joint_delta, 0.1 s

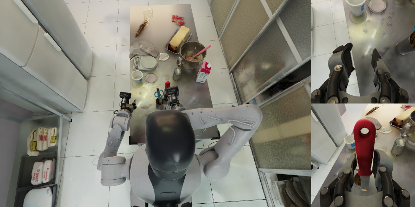R joints -121 64 131 -136 82 38 -55, 460 -63 314, 94 27 -21, 26 -96 -9, 32. L joints 74 -68 -80 -138 71 15 -81, 442 185 207, 81 -17 -56, -21 -98 0, 34. Camera 13 34 1182, 38 -2 -93, -6 -100 -1

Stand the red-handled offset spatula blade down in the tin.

R470539489497496491411468 L500500500500500500500501
